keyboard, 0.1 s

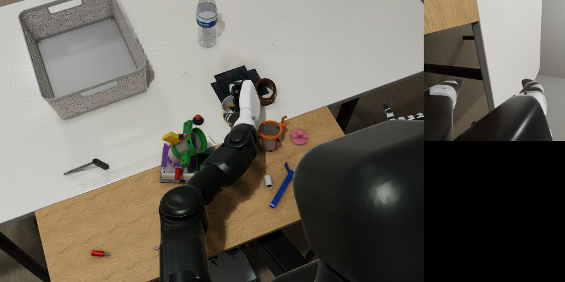R 449 1000 612, -25 49 84, -6 -87 49, 68, tips -18 28 218, -12 110 212, -21 60 145, -42 70 137, -64 81 133. L 57 1023 670, -33 80 50, 59 -24 78, 57, tips 22 77 187, 16 152 183, 26 99 132, 45 106 120, 66 117 112. Camera 1107, 0 88 48, 100 0 0

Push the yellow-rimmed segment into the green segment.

R> z13 L> a3 r11 s5 k1 l4 x46
